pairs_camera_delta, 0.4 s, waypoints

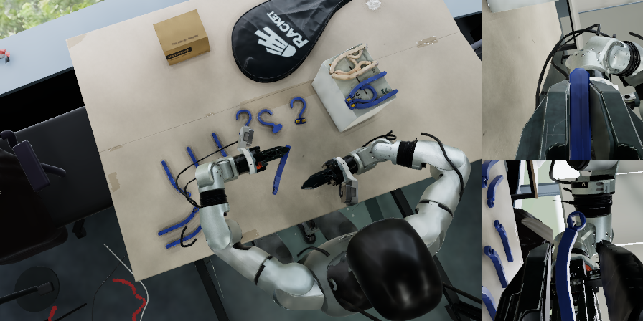R 161 61 809, -91 41 -11, 0 -26 -97, 25. L 109 -26 826, 94 -31 15, 15 -3 -99, 10. Camera 942, 0 -18 -98

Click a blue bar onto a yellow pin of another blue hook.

R: position x=+0 y=-1 z=-4 rotation rx=-0.6 ry=-0.6 rz=+0.2 grip=+1 | L: position x=+27 y=-2 z=-9 rotation rx=+1.2 ry=+8.6 rz=+2.5 grip=-10
